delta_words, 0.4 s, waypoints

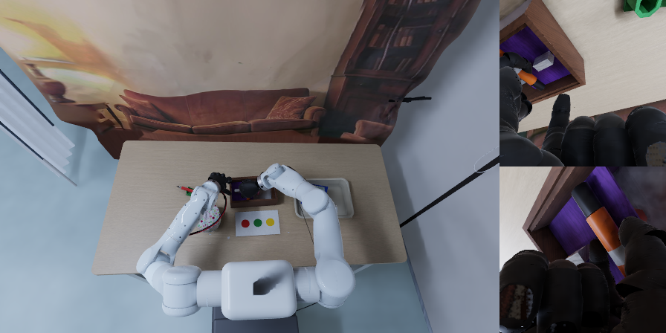R -12 1354 633, 4 99 14, 99 -6 13, 27, tips 8 -130 189, 6 -166 191, -5 -135 119, 4 -134 105, 26 -135 103. L -115 1261 597, 51 86 -10, -7 15 99, 51, tips 4 122 197, 11 186 195, -2 143 106, 14 142 90, 39 133 86. Camera 1410, 0 87 50, 100 0 0

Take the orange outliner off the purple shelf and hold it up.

R right 1 down 3 away 1 tipaway 0 close 19t504496497i502505497m500500500 L right 0 close 1t500499500
